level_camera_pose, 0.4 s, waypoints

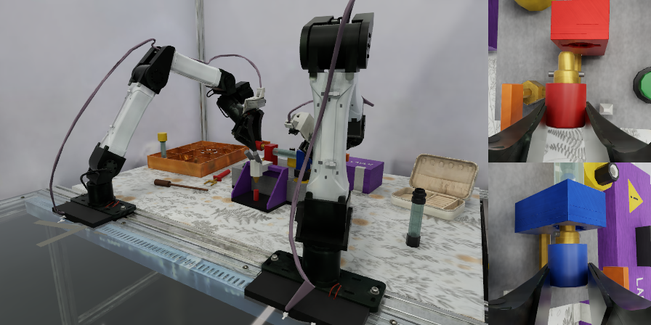R 207 233 904, -36 42 84, 48 -68 55, 28. L 42 225 1062, 65 62 -44, -64 14 -76, 28. Camera 350, 0 26 97, 100 1 0
R552558476464542584548432555028 L511556515565562456436514424028

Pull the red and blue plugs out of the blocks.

R552558476464542584548432555000 L512558511562558448434502425000
